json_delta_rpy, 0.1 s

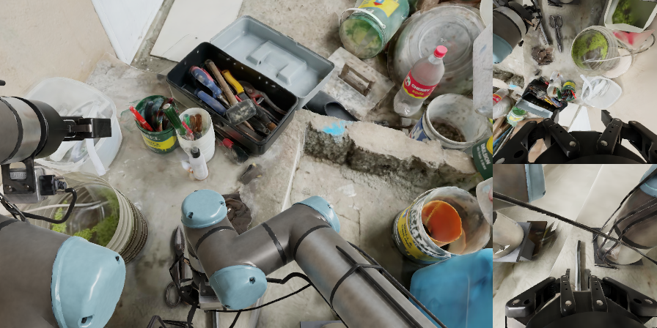R 118 62 226, -45 -2 -89, -3 100 0, 34. L 371 270 569, 48 0 -88, -1 100 0, 88. Camera 75 13 1112, 39 -3 -92, -3 -100 2

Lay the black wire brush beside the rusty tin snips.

{"right": {"position": {"x": 0.0, "y": 0.2, "z": 3.7}}}
